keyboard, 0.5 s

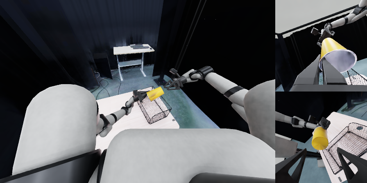R 217 394 420, -87 44 -21, 9 57 82, 89. L 89 440 421, 89 -42 19, 34 32 -88, 5. Base. Camera 749, 0 72 70, 100 0 0

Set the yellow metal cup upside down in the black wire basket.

R> a16 f3 s6 i1 L> r1 w1 x5
